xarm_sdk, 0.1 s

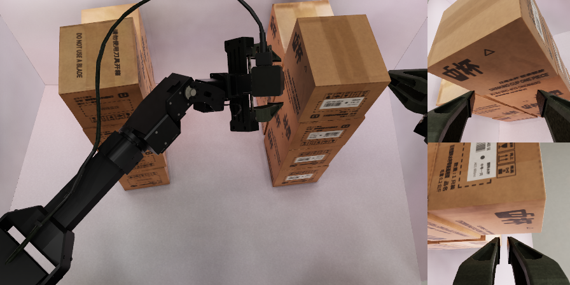R 408 -319 439, 64 75 -19, 26 2 96, 7. L 395 -107 438, 40 -76 -51, -83 -7 -55, 69. Camera 11 1 985, 44 0 -90, 0 -100 0
right.set_servo_cartesian([408.1, -318.8, 438.6, 101.1, -10.7, 137.4])
right.set_gripper_position(80)
left.set_servo_cartesian([394.9, -107.0, 437.6, -132.8, -41.5, -120.9])
left.set_gripper_position(850)

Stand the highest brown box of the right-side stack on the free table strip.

right.set_servo_cartesian([410.8, -306.1, 437.8, 101.1, -10.7, 137.8])
right.set_gripper_position(72)
left.set_servo_cartesian([400.7, -125.8, 430.7, -133.5, -41.4, -120.0])
